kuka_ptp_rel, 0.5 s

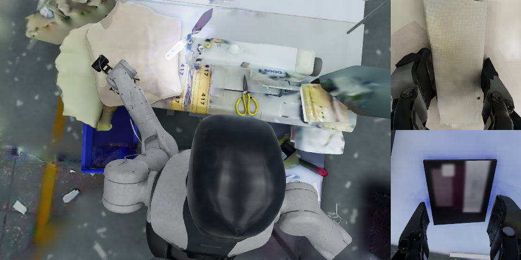R joints -117 -45 57 -46 -155 3 -10, -117 -498 11, -1 1 -100, 88 48 0, 73. L joints 61 -103 -128 -89 113 21 -78, 408 450 295, 19 30 -94, 85 -52 0, 52. Camera 121 60 1516, 7 2 -100, 14 -99 -1

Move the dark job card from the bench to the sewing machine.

R: PTP_REL {A1 -0.60, A2 0.33, A3 0.16, A4 -1.35, A5 0.15, A6 -0.64, A7 0.41}
R: GRIP(65.8)
L: GRIP(11.7)
